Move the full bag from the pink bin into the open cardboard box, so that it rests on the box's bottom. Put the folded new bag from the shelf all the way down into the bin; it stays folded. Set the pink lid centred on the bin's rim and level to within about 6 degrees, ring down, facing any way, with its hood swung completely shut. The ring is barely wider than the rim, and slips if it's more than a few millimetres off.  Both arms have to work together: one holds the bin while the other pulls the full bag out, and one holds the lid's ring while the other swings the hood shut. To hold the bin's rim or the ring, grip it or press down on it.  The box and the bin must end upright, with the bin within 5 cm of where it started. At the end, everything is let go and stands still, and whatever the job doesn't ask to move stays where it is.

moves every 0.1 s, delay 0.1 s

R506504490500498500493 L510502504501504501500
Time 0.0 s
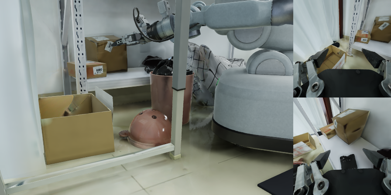C515 R512505626417555508508498600102e666463606 L470510496416529545548501588101e615483419

R512508481500496500493 L519504508502508501500
R517511472499494499481e517474501 L527509509502510500494
R518511470499494499485e517469503 L529509510502511501494e502479476
R519512468500494499490 L531510510502512501495e500479476
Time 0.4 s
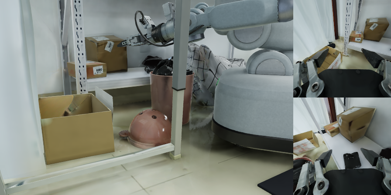C515 R517508618417555503502498600088e669459605 L477510500421525556557500582099e616479415

R513508479500496500500 L521509507501509500500
R513509477499496500486 L521508506501508500495
R516510473500495500486e510482497 L525506509502510501495
R520513466499493499490e511480496 L531510510502512501500
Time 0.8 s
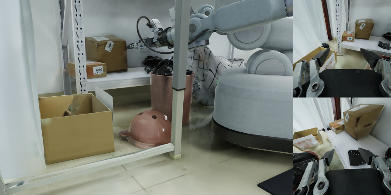C515 R523512607417555497495498600071e674452604 L489513505431522569570498571092e616473407

R514509477500495499500 L521508507501508501500
R513509478499496499486 L521509507501508500500
R516510473499495500486 L527507511502511501500
R520513467499494499490 L531510511502512501500
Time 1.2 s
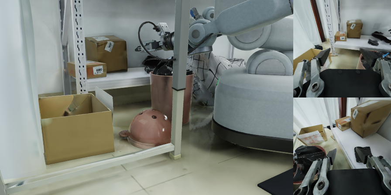C515 R529516597417556491487498599058e677447602 L498515509441518578579499561091e615469403

R514509477499496499500 L521508507501507500500
R513508477499496500486 L521508507502508500492
R516509473500494500486 L527506511503511501492
R520513467499494499489 L530510511502512501494
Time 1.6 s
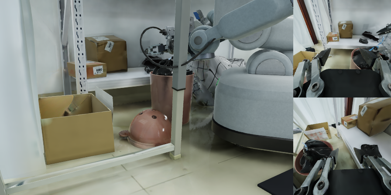C515 R535520588419556485480498598044e680443600 L508517512452515586587498549085e613467400

R513508478499496499500 L520506508501508501500
R513508478499496499485 L520506507501508501495
R516509473500494500486 L526505511502511501500
R520512466499494499490 L530508512503512501500
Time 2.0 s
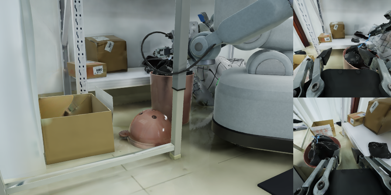C515 R541524578420556479473498596030e681440599 L518519516464512592593498537079e610467398

R514509478499496499500 L519506508502508501500
R513508479499496500486 L519507507501508501500
R516510474499495500486 L526506510502511502500
R520514470499495498490 L529507511502512501500
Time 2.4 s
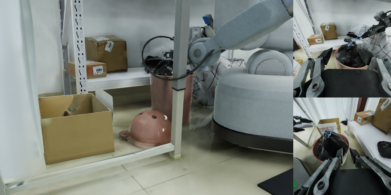C515 R547527568422556473467499594017e682438599 L528521520477508597597499523079e606469397

R514509480499496499500 L520506508502508501500
R511507483499497500486 L508503504501503501500e501505504
R511508484500497500486 L502502501
R511508485499497499492
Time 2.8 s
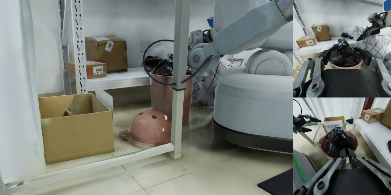C515 R551530561423557469462499593004e682437598 L533523522483506598599500517079e604470397

R508506488
R507505490500498499500
R506503492
R505503494
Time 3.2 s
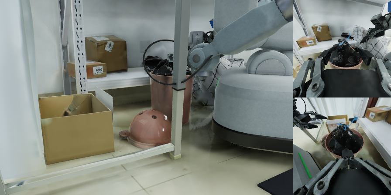C515 R554532556425557467459500591000e682437598 L533523522483507598599500517079e605471398

R505503493500499500500 Le506502505
R504503494 Le507502506
R504504494500499500500
R503503496
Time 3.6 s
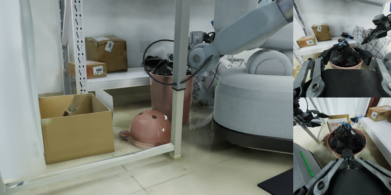C515 R555533553426557466458500591000e683437598 L533523522483507598599500517079e606471399

R501501499
hold
hold
hold
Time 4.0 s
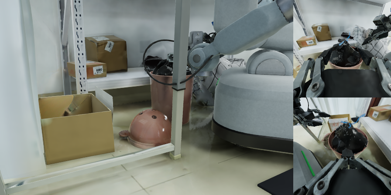C515 R556533553426557465458500591000e683437598 L533523522483507598599500517079e606471399

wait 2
R498506502 L500502507
R497511504 L499505514
R495519506 L498507525
R494524507 L497509531
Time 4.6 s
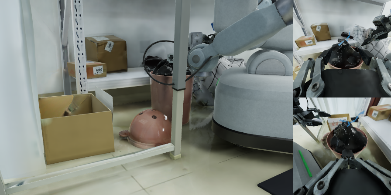C515 R555536554425557466458499591000e682439598 L533524526483507598599500517079e606474402

R496521506 L497509533
R499514503 L497508529
R501508500 L498506522
R501507499 L498504518
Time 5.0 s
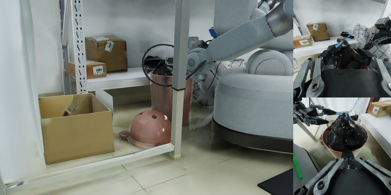C515 R553543556425557466458499591000e680445598 L532528537483507598599500517079e606482409

R500507499 L498503516
R500506499 L498502514
R500504499 L498502510
R501503499 L498501508
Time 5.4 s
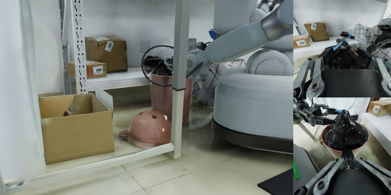C515 R553545556425557466458499591000e680447597 L532529543483507598599500517079e605485413

R502503500 L498501508
R502503500 L498500509
R502503500 L499501509
R502502500 L499500508
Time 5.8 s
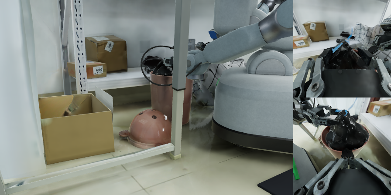C515 R553545556425557466458499591000e680447597 L531529546483507598599500517079e605487415

R502502500 L499500505500500500460
R502502500 L499500502500500500460
R502502500 L499500501500500500460
R501502500 L500500501500500500460
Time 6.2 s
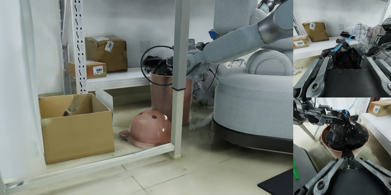C515 R553545556425557466458499591000e680447597 L531529547483507598599500517038e604488416

L500500501500500500462
L500500501500500500474
L501500501500500500482
L501500501500500500482
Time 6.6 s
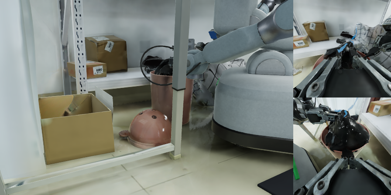C515 R553545555425557465458500591000e680447597 L531529548483507598599500517018e605487416

L500500501500500500482
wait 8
L500495500
L500489500
L501478499
L500468499
L499459500504501501490
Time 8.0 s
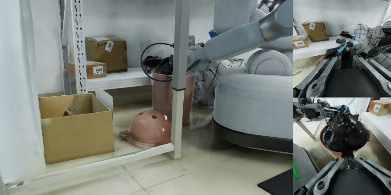C515 R553545556425557466458500591000e680447597 L531526547483509598599500517018e605486415

L500452502506502501490
L501449503506502501490
L500465502504501502490
L501469501504501501490
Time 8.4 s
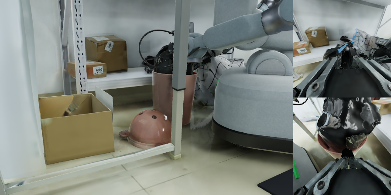C515 R554546556426557466458500591000e680447597 L531511548485504599599500515018e605484412

L501465500504501501490
L501456500504501501490
L500469499503501501490
L500468499504501502490
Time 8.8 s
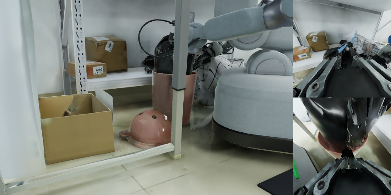C515 R554546556426557466458500591000e680447597 L531499548486501599599499514018e605483410

L499464499504501501490
L499455500504501501490
L500469500503501501490
L500469500503501502490
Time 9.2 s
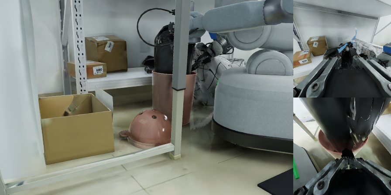C515 R554546556426557466458500591000e680447597 L531489548487498599599499513018e605482409

L500465499504501501490
L499454499505501502490
L500469499503501502490
L497469498503500502490
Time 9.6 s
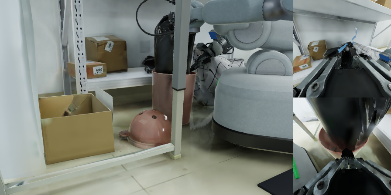C515 R553546556426557466458500591000e680447597 L531477548489494599599499511018e604482408

L495464497504499501490
L494460496504499502490
R502496501 L484475489502494501490
R504492503 L473487482501490500490
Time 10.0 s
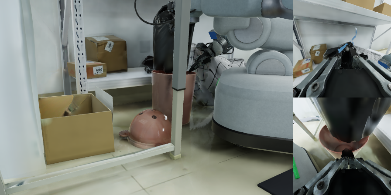C515 R554545556426557466458500591000e680447597 L528467546487491599599499513018e603482408

R505491504 L471493480500489500490
R505489505499500499500 L470494480500488500490
R503486506498501499500 L469495480500488499490
R503485507498501499500 L469496479500488499490
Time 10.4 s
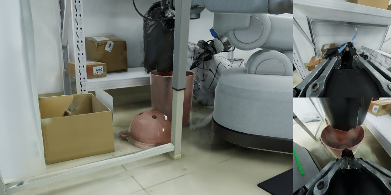C515 R555542557426558465458501591000e681442598 L516466539471493596596498529018e607480408

R503490505 L479496486500492500490
R498493506498503497500 L480496486500492500490
R494494509495506495500 L474496482500489500490
R492492510494507495500 L469496478500487500490
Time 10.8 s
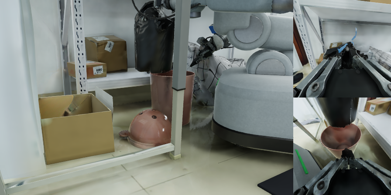C515 R555538561427559467464508593000e681439599 L504466531456494590590497544018e611479411

R495495508496504497500 L480496486500492500490
R494495507496504496500 L479496486500492500490
R493496510495506494500 L473495482500490500490
R489493512494507494500 L468495479500488500490
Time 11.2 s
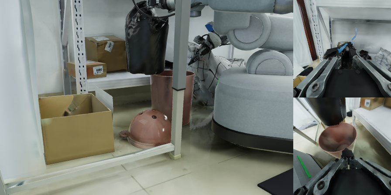C515 R554537564429562468471516594000e681439599 L496467525446496584584496554018e613480413

R492494508496505497500 L479495486500492501490
R491494508496505497500 L479495486500492501490e496504501
R492495510494506495500 L472497481500489500490e493506501
R488493513494507495500 L468497479499488500490
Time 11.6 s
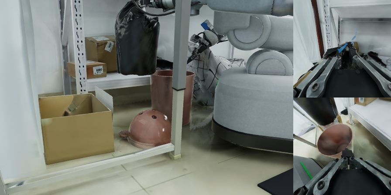C515 R551536568431565469482527595000e681441599 L484468517433498574574496567018e613483416

R492495509496505497500 L479496487500492500490
R491495509497505497500 L478495486500492501490
R492496511495506494500 L473497482500489500490e489509503
R488493513494507494500 L468497479499487500490e485511503
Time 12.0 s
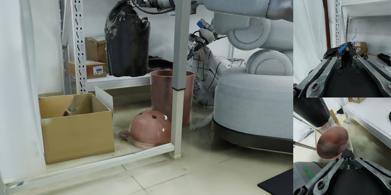C515 R548535571434568469493535593000e680444599 L473468510423500563563496577018e610486419

R491494510497505497500 L480496488500493500490
R491494510497505497500e492497516 L480495488500493501490
R492495511494507495500e489495522 L473496482500490500490
R490495513495507494500 L468496479499488500490e480513507
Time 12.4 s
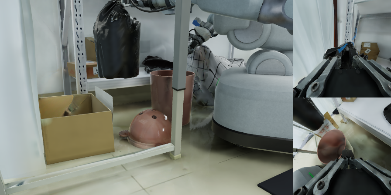C515 R545533575436571470504542591000e678446602 L463469504415502553553496585018e605490421

R493497509497504496500 L479495487500492501490e483507499
R491495510496504497500e489494520 L480496488500492501490
R492496512494507495500e486491525 L474497484500490500490
R491497516495507494500 L468496479500488500490
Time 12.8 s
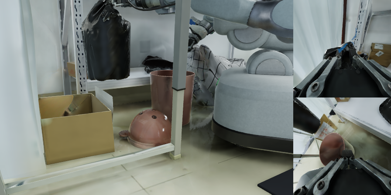C515 R543531578438572469513548587000e674446607 L455470498409503542542497591018e599494423

R494498510497505496500 L478495487500492501490e479507501
R492497512497505496500e487491521 L478496487500492501490e476506497
R492496511495507494500e482485528 L474497484499490500490
R491497516495507493500 L469497480499488500490
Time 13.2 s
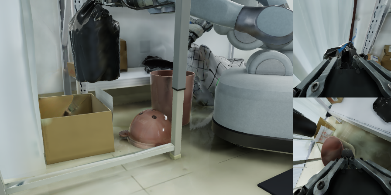C515 R540530581441575469524553581000e670444614 L445470491404505529529498596018e591498426

R494498511497504496500 L479495487500492501490
R493497513497505497500e485485520 L478496487500492500490e475504500
R492496512494507494500e480478526 L473498482500490500490e468505501
R492498516495507493500 L468496480499489500490
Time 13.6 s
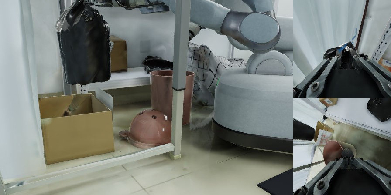C515 R538529585444576468535557574000e664440621 L435471484401506515515498599018e582502431

R494499512498505496500 L480498488500493500490
R492497513496506495500e482483518 L483505490500493501490
R489495515492509492500e475477524 L480516487499492500490e483500497
R491497517496507494500 L483515489500494500490e483498491
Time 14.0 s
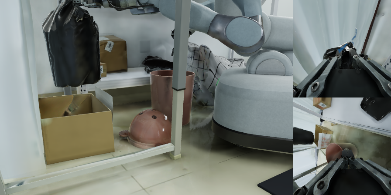C515 R535527588448578466547560565000e658435628 L426473479400507503503499600018e574504434

R492499515497507496500 L491519495
R491498513495508496500e487489510 L497528499
R490498516495509495500e485487511 L499537498
R492500516496509496500 L500538498
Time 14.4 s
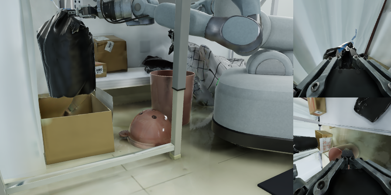C515 R531526594450579465559560553000e651430634 L422485477400507500500499600018e573503432

R492501515497510497500 L500536498
R492501514497510497500 L500537499e502497493
R495501509498506498500 L500523499e498497492
R495502510499507500500 L500524499
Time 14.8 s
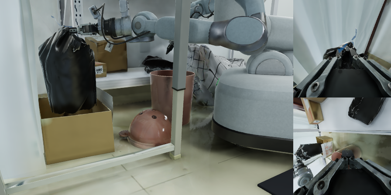C515 R529526598449580467567560544000e649429635 L422498477400507500500499600018e575502430

R494503511499510500500 L500527498
R494504511498511500500 L500538498
R496502507499506500500 L500524499
R496504507500507501500 L500523499
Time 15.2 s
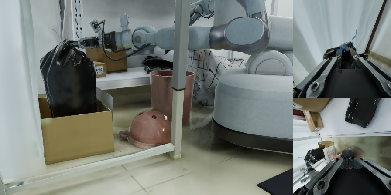C515 R527527601446579472572561534000e649429635 L422511477400508500500500600018e576502430

R494504509500510501500 L500524499e496500498
R496505507500510501500 L500531499e494500498
R496503505500507502500 L499523499
R496504505500509502500 L498516498
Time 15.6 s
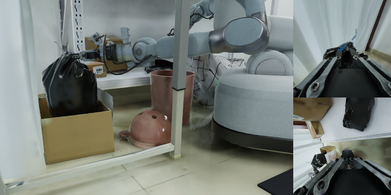C515 R525529605441578480574562525000e649430635 L423521477400508500500500600018e575502430

R495505508500511502500 L498512499
R495505505500510502500e504512496 L498509499
R496503504500507502500e506515494 L498505499
R496502503500507502500 L498502499e493499496
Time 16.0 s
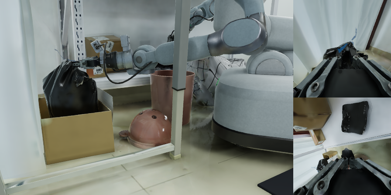C515 R523531608437577488575564514000e649432634 L423527476400508500500500600018e574502431

R496503505501507502500 L498501500e493498495
R496503504500507502500 L498502500
R497503504500507502500e507519492 L499504499
R496503505500507502500e509522489 L500506499
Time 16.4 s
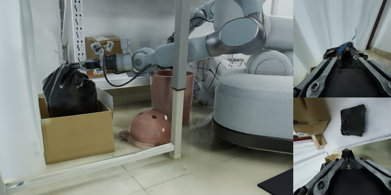C515 R522533611434575496575566508000e651436633 L422528477400507500500499600018e573502430

R497502502500505501500 L500506499
R498500501 L500505499
L501505500
L501505500
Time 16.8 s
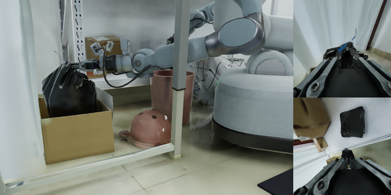C515 R521534611433575499574567504000e652441630 L422528476400506500500499600018e573502430

L501505500
L501505499
L501505499
L501505500
L501505500
R497504506500508501500 L501505499499499499514
R494508513501516503500 L501505499499499499512
R492510512501518504500 L501505499500500499535
R492510511500518504500 L501505499500500499528
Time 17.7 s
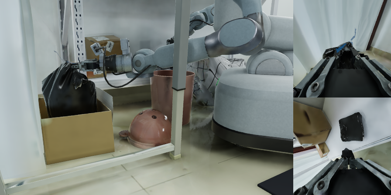C515 R519535615432573510572569494000e653448627 L422528477400506499499500600031e573502431

R492511512500518504500 L509500499500500499519
R492512513501518504500e500548469 L517494499500500499505
R493512512501517504500e499548465 L525484499e518492483
R494511511499516504500 L528473499e520490481
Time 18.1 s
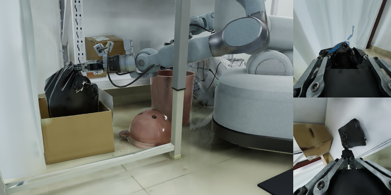C515 R516539621433567531563574476000e652467616 L428528476400508499499500600054e577501428

R496509510500512502500 L523474500501500501500
R496508510501511502500e495532469 L518471497501500499483
R495508510500512502500e494536460 L516466491500500498483
R497510509499513502500 L515461488501500499488
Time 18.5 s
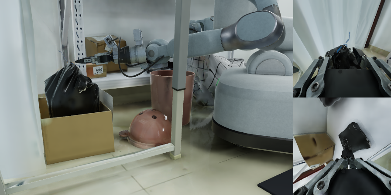C515 R514543624437565542555576466000e650480605 L436519474401512499499501600041e583498422

R497504509500508502500 L509472493
R498505505500505501500e496518473 L507476494501500500481
R498505506501506501500e496521466 L506478492500500498481
R499506505500506501500 L505475492500500499487
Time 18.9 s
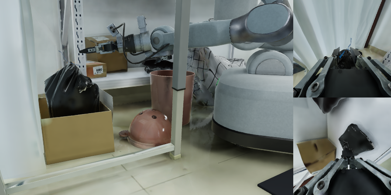C515 R512543627440563549550578462000e648488595 L440513472401515499499500600028e587495418

R499505506500505501500 L504477493
R500503506500504500500e495513473 L504482494
R500503504500503500500e495515467 L503485495500499500500
R501504503500503501500 L502487496
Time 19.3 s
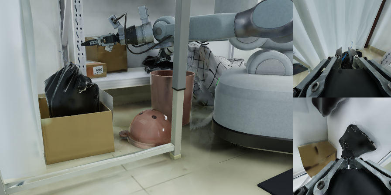C515 R511544628442562552547578459000e646493586 L442507469401517499499500600020e588492415

R502505504500503500500 L502486497
R501504503500503500500e495509475 L502487496501500500500
R500503503e493511469 L502487496
R501504501 L501487496
